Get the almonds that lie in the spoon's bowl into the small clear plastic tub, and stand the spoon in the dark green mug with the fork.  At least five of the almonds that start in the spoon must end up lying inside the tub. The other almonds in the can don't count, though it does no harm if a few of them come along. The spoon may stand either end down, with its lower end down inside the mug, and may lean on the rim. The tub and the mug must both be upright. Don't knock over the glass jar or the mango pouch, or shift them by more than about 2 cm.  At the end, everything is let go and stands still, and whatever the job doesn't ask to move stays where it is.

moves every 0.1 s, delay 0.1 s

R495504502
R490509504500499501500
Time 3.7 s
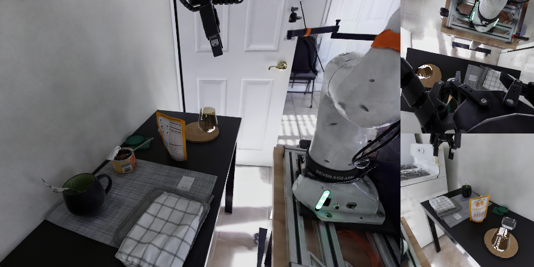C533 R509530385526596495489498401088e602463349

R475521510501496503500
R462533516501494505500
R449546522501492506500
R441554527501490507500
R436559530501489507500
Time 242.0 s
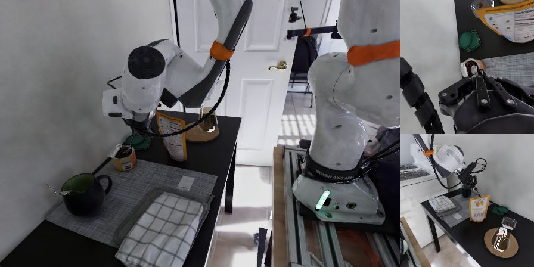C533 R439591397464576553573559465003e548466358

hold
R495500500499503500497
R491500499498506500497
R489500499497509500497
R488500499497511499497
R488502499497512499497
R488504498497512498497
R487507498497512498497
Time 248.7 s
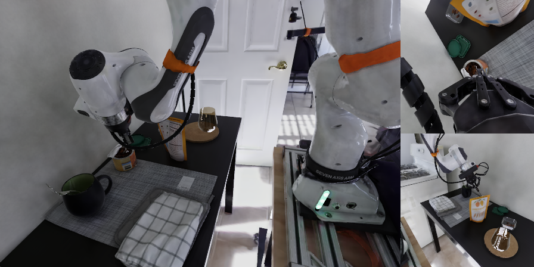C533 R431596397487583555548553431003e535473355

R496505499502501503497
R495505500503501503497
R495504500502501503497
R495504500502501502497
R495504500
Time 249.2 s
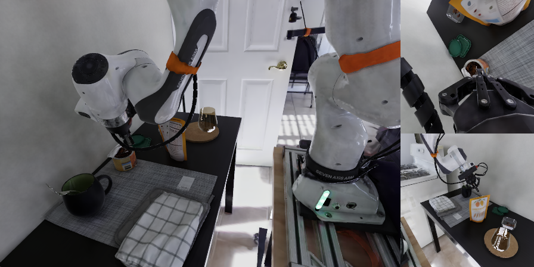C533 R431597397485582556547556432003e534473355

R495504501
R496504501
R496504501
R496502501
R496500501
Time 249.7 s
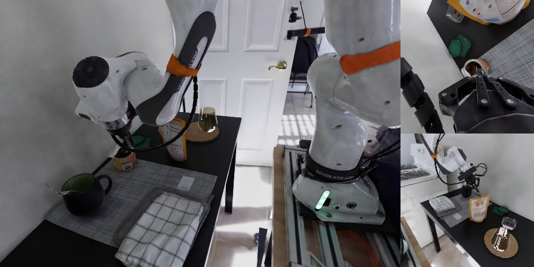C533 R431598397485581557546557432003e534473354

R496500501
R497500501
R498500501
hold
hold
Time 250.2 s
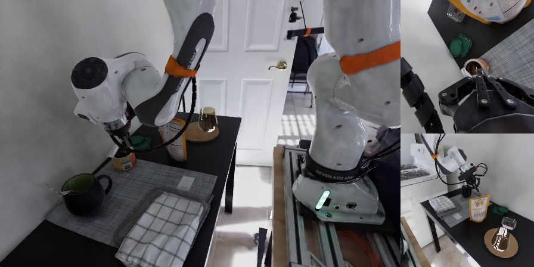C533 R430598397484581557546557432003e533474354

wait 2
R501500499
R501500499500501501497
hold
R501500499501501501497
R500501498502501501497
R500502498503501501497
R500503498504501501497
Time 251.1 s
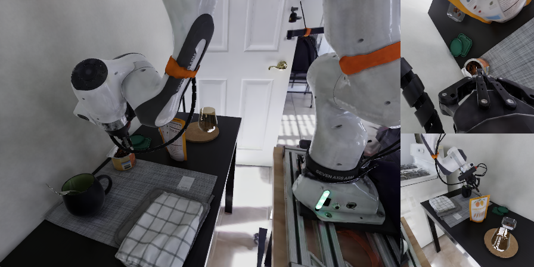C533 R429598397484580558545558432003e533474354

R500503498505501500497
R500503498505501500497
R500502499505502500497
R500501500504502500497
R500500501503501500497
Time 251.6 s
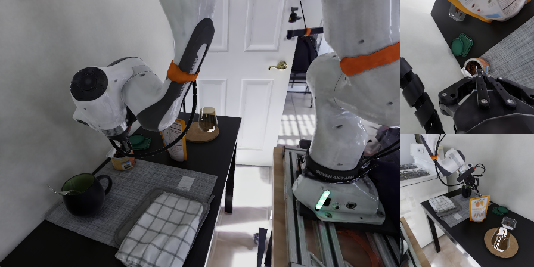C533 R429599396483577561544562435003e532475352

R500499502
R500499503
R501499503
R501499502
hold
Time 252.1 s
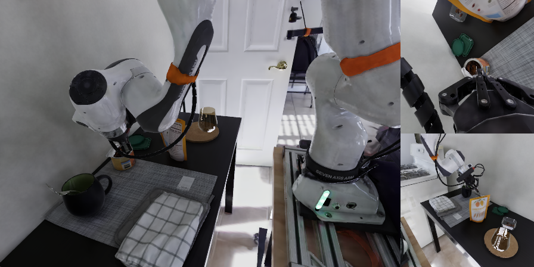C533 R429599396483576563543563435003e531475352

hold
hold
hold
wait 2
R502500498501500500497
R504501497502500501497
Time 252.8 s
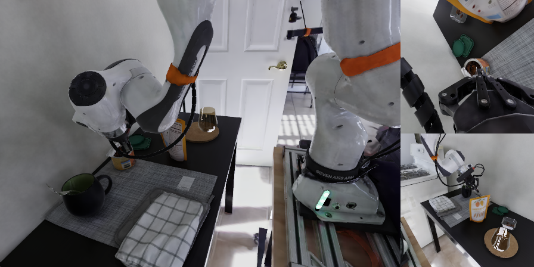C533 R429599396483576563543563436003e531475352

R504502496503500501497
R504503496
R505503496502500500497
R505503497502499501497
R504502497
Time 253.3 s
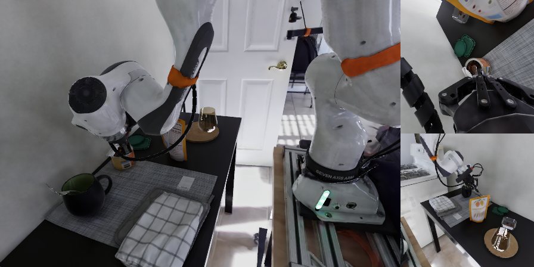C533 R429599396482573566542566438003e531475350

R504502498
R505502498
R505503498
R505503498
R505503498
R505502498
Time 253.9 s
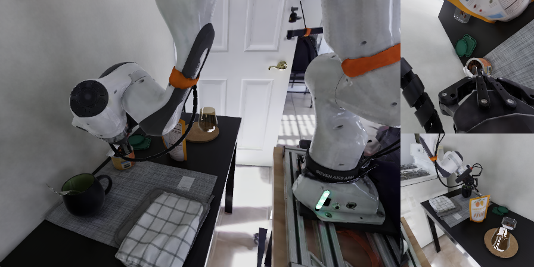C533 R429599396481572567542568440003e531476350

R504501498
R502500498
R501499498
hold
hold
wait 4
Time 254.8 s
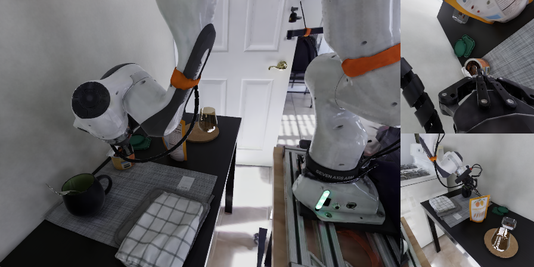C533 R430599395482572567543567439003e531475350

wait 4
R499500501
R498500502
R497500502501500499497
R497500502
R496500503
R496500503502500499497
R496500503
R496500503
R496500503
R496500503
R496500503
R496500503
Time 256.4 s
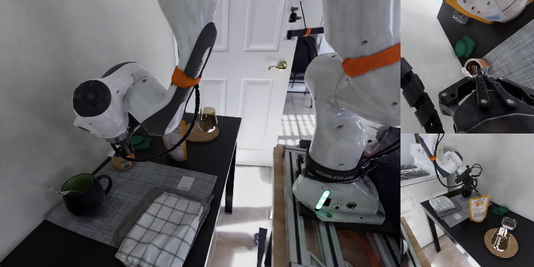C533 R430599395481572567542567439003e532475350

R497501502
R497502501
R498503500
R499502499
hold
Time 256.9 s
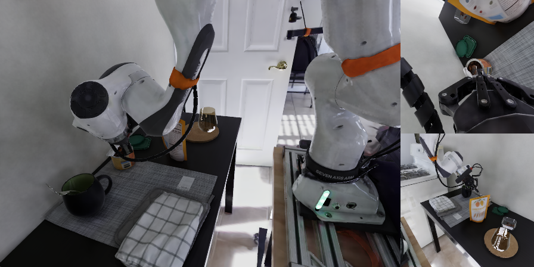C533 R429599396482571568542568440003e531476350

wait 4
R501501499
R501502500
R501503500501500501497
R501503501
R500503501
R500503501501501502497
R500502501501502502497
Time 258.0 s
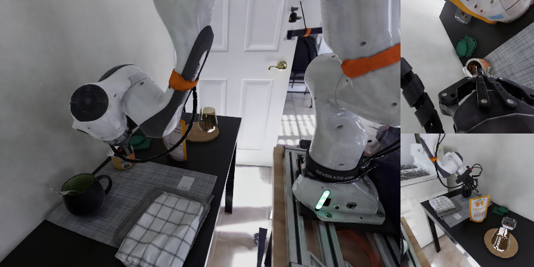C533 R429599396482571568544568441003e530476350

R500502501501502502497
R500502500501502503497
R499502500500502503497
hold
hold
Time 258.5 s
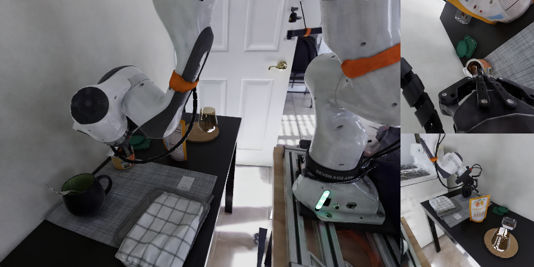C533 R429600396482570569542569441003e530476349

hold
hold
hold
hold
R501499500
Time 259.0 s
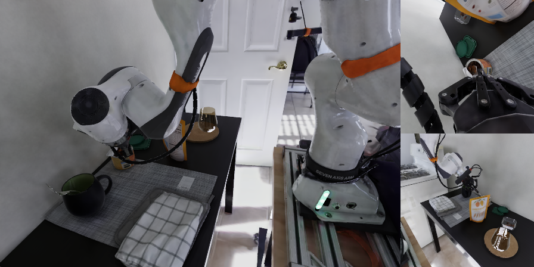C533 R429600396482570569541570441003e530477349

R502499499
R502499498500499500497
R503499497
R503500498
R503500498
R503500499
R503500499
R503500499
R503500499
R503500499
R502499499
R502499499
R502499499
R502499499
R502499499
R501499499
hold
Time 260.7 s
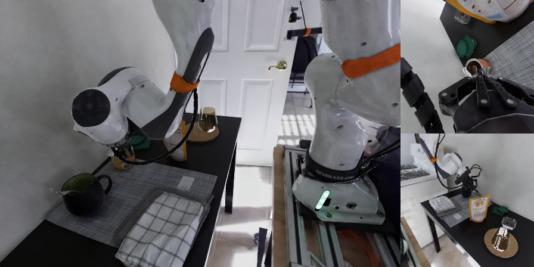C533 R429600396481569569542570442003e530476349

hold
hold
hold
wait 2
R500493501498499499497
R502487501496498498497
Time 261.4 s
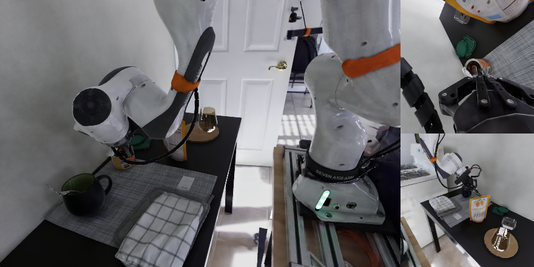C533 R430600395481570569542569441003e531476349

R503484502494497497497
R504484503492496495497
R504485504490496493497
R502486504489495492497
R499487504488495492497
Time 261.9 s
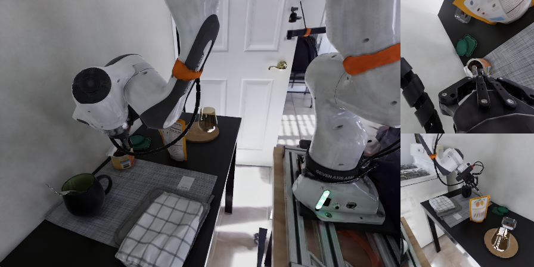C533 R430595396481575563545564438003e534473352

R498488503487494492497
R496489503487494491497
R495489504488494491497
R493492503489494491497
R492495502490494491497
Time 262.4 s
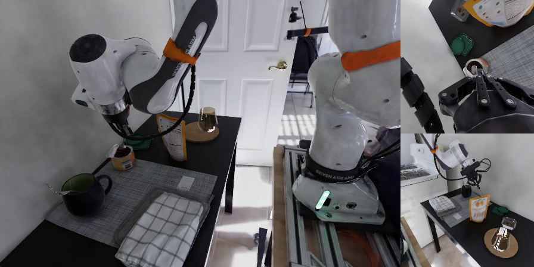C533 R430590398485585551554550432003e538471356

R492498501491495491497
R491498501491495491497
R493500501491495490497
R495502501491495490497
R498506499493496491497
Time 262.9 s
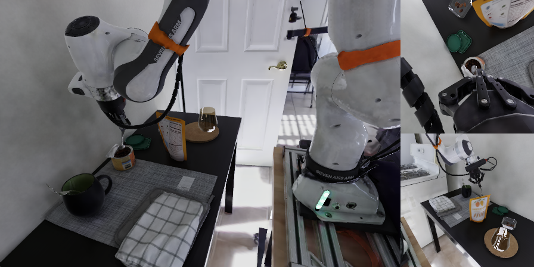C533 R429587400489591540561538431003e538471359

R500509497495498493497
R500510495497499494497
R500510493498499495497
R499509493498499496497
R499509493498499496497
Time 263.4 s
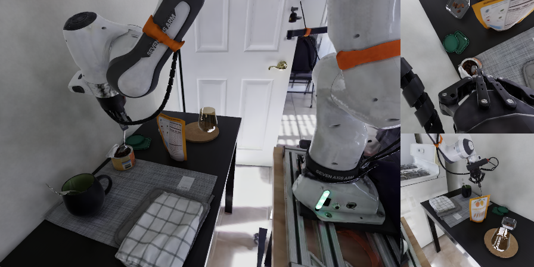C533 R430587399492592537564534431003e538471360

R499508493498499497497
R500508493498499497497
R500508492498499497497
R500508493498500497497
R500507494498500497497
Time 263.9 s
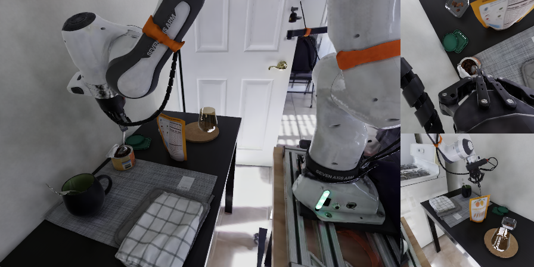C533 R430588398492593537564533431003e538471359

R500507495498500497497
R500507495498500497497
R500507495498500497497
R500507495498500497497
R499506496498500497497
R498505499
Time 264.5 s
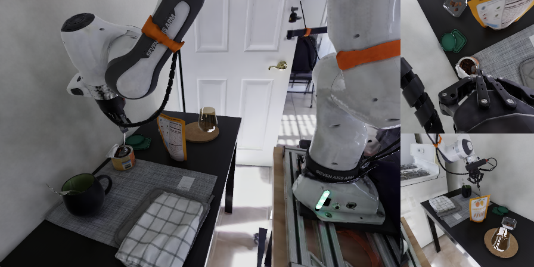C533 R431588397493593536564532430003e538471359

R497503501
R497502502
R497502501
R498501501
hold
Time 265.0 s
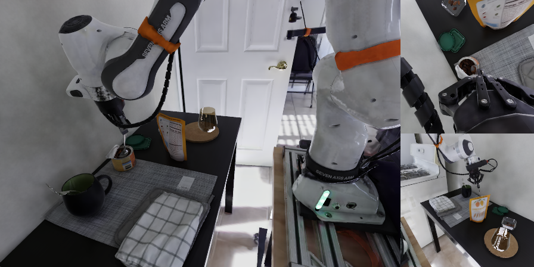C533 R430590397495593535565530430003e537472360

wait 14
R502499498
R503499497
R504499495
R505499494
R506499493
R507499492
R508499492
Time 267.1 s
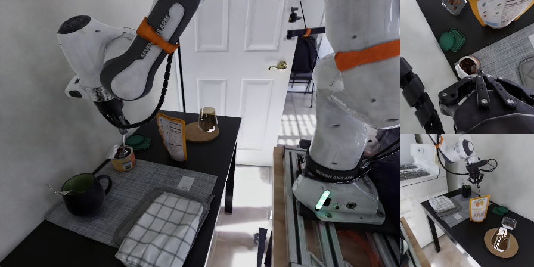C533 R430590396495593535565530430003e536472359

R509500491
R510500491
R511500490
R511500490
R511501490
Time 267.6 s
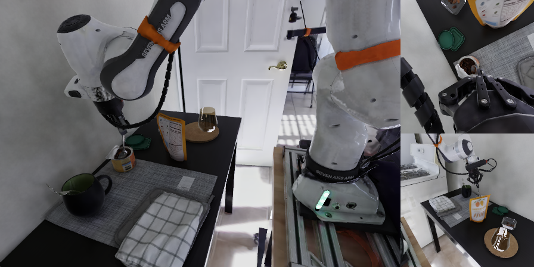C533 R430589395495594535566530431003e537471359

R510501491
R509501493
R508501494
R508501494
R507501495
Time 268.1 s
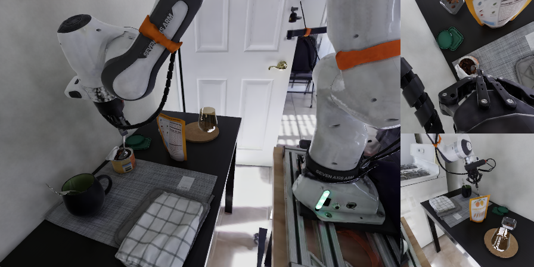C533 R431589394495594535566529431003e538471359

R505500497
R503499501
R501499503
R499499504
R498500503
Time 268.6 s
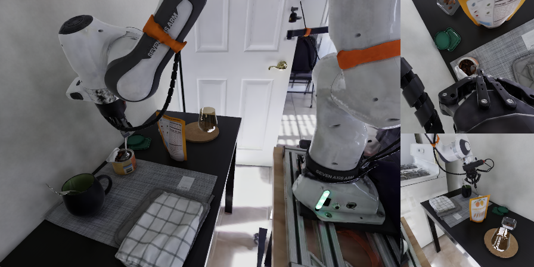C533 R433590392495594535565529430003e539470359

R498499503
R498500502
R498500502
R498500501
R498500500
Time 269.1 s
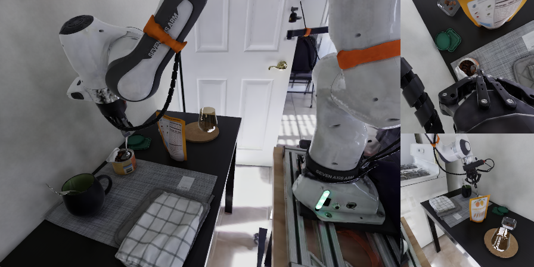C533 R433590393495593535565530430003e539470359

R498500500
R498500500
R498500500
R498500500
R498500500
R498500500
R498500500
R498500501
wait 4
R505506498503501502497
R511511496505502503497
R511513494507503505497
R510513492508503507497
R507511493509503508497
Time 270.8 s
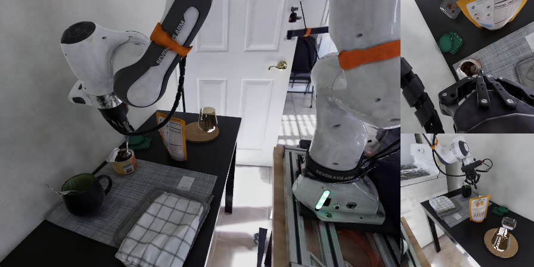C533 R434591393493591542563536431003e539470358

R505509493509503508497
R504510493508504508497
R502511493507504508497
R501513493507504508497
R500515494508504507497
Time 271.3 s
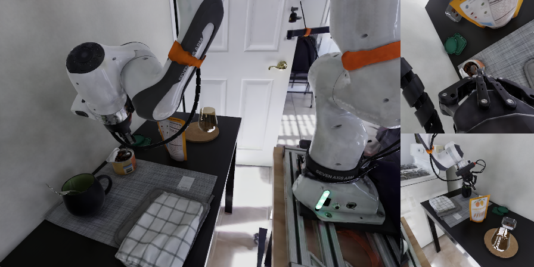C533 R434594390486583554555551435003e539470355

R500516494508504507497
R500515495508504506497
R501511497506504504497
R502507500505503502497
R500504502505502502497
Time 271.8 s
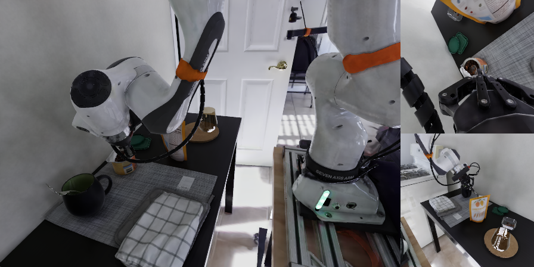C533 R433598388482577562548562438003e535472351

R499503503505502502497
R498505503506502501497
R498506502506501501497
R497506502506501501497
R498504502504501501497
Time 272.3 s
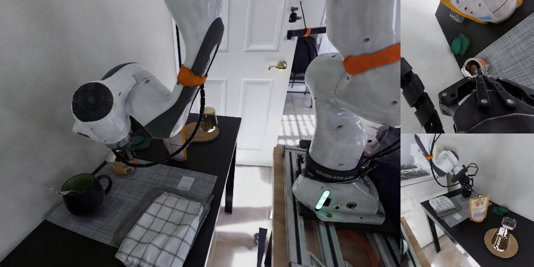C533 R433599388480573566546566441003e534473350

R499501502503501500497
R500500503
R500500503
R500500502
R501501502
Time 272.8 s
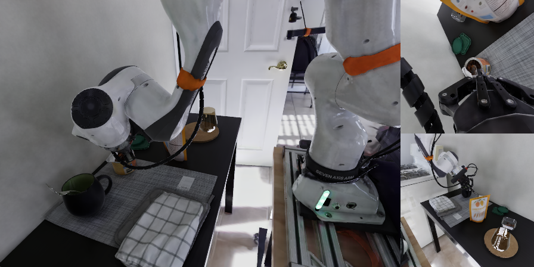C533 R432599388480571567545568442003e533474349

R501501502
R501502501
hold
hold
hold
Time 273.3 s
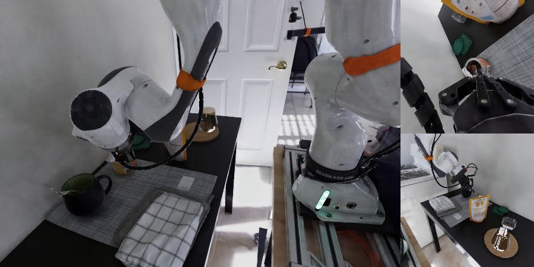C533 R432599388481570568546568443003e533474349

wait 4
R499500500
R499501500500499500497
R499502500500499499497
R499502500501499499497
R499502500501498498497
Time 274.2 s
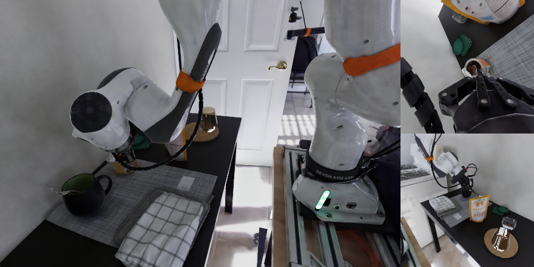C533 R432600388481570569546568443003e532475349

R498502500
R498502500
R498502500502498498497
R498502500502498498497
R499502499502498497497
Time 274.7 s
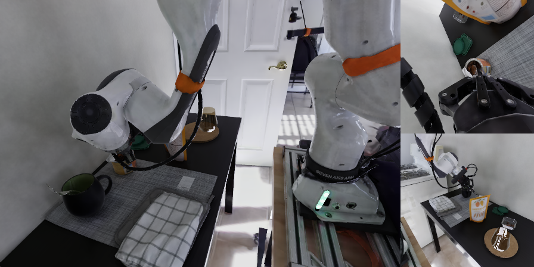C533 R432600389481569569546569444003e532475348

R499501499501498498497
hold
hold
hold
hold
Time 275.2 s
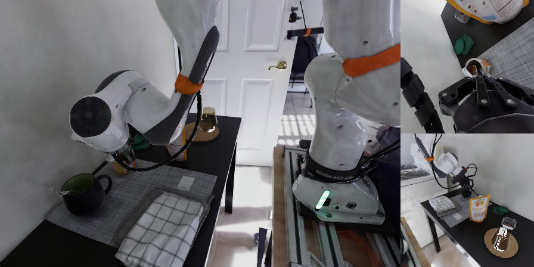C533 R431600389480569570548569446003e531475348

hold
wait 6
R504501500498502502497
R507500500496503504497
R510500501494505506497
R510500501494504506497
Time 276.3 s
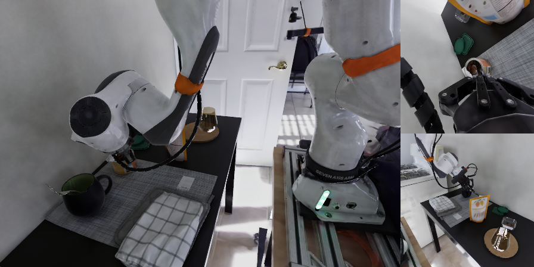C533 R431600389480569570548569446003e531475348

R511501502494504506497
R511501502493504507497
R511502503493504508497
R512502504493504508497
R512502504492504509497
